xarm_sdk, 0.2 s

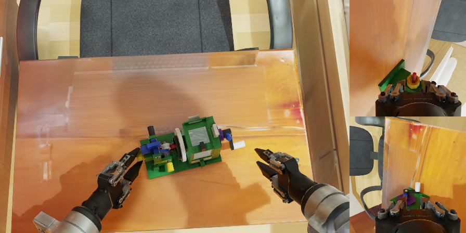R 324 -187 117, 62 39 -68, -69 -14 -71, 29. L 350 65 64, 75 -54 -38, 52 12 85, 35. Camera 102 -2 1099, 31 -2 -95, -5 -100 0
right.set_servo_cartesian([323.7, -187.2, 116.8, -134.1, 10.4, -67.8])
right.set_gripper_position(242)
left.set_servo_cartesian([349.5, 65.3, 64.3, 114.4, 21.7, 63.7])
left.set_gripper_position(289)

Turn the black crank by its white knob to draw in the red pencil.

right.set_servo_cartesian([323.8, -187.2, 116.7, -134.2, 10.4, -67.8])
right.set_gripper_position(244)
left.set_servo_cartesian([349.3, 65.9, 63.9, 114.2, 22.0, 63.6])
left.set_gripper_position(314)
